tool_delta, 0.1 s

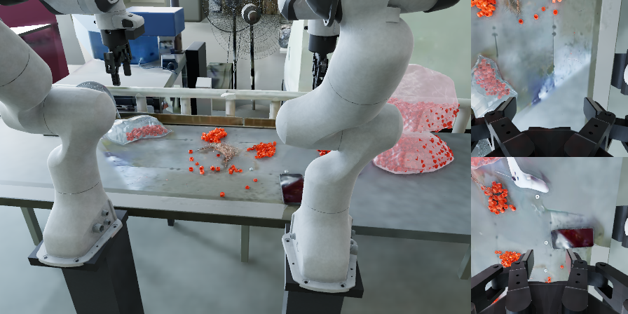R 243 348 1015, 1 100 2, -8 2 -100, 42. L -354 345 1087, 1 100 3, -11 3 -99, 85. Camera 666, 0 50 87, 100 0 0

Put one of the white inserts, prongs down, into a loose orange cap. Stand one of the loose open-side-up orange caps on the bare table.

R460494546499499489494 L540491549498501506500
